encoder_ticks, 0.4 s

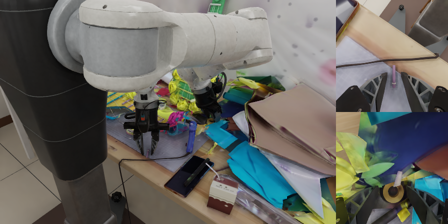R joints -6 -70 -28 -78 156 -2 -62, 496 -102 22, 32 -18 -93, -37 -93 5, 50. L joints 19 -66 20 -107 0 27 -59, 213 -26 12, -21 -14 -97, -57 82 0, 26. Camera -249 -491 579, 65 53 -54, 63 -78 0
1982,1251,1730,1166,3819,2020,1343,50,2268,1303,2271,827,2045,2351,1374,26

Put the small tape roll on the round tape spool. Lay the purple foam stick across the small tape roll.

1978,1249,1729,1170,3817,2020,1346,24,2272,1304,2271,830,2044,2349,1378,0
